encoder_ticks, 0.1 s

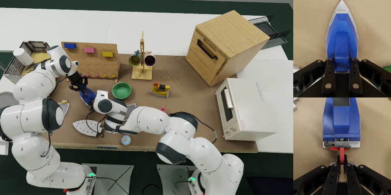R joints 56 44 1 -86 -23 163 32, 452 329 33, 40 41 -82, 72 -69 1, 8. L joints -5 17 12 -108 -16 108 -30, 544 428 69, -23 -24 -94, 73 -68 0, 25. Camera -28 -24 1046, 48 1 -88, 3 -100 1
2682,2548,2054,1071,1784,3902,2410,8,1992,2238,2183,819,1868,3273,1711,25

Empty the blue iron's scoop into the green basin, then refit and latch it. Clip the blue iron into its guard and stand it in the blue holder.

2695,2508,2036,998,1765,3946,2438,0,1991,2239,2183,808,1868,3280,1713,0
